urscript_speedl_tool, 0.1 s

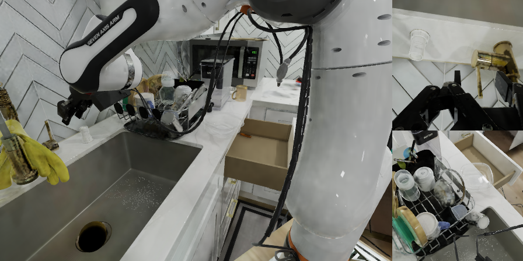R -400 270 606, -57 81 15, -26 0 -97, 49. Camera 426, 0 46 89, 100 0 0

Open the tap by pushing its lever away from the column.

speedl(in_tool([-0.043, 0.021, 0.039, 0.00, -0.07, 0.00]), a=5)
rq_move(113)
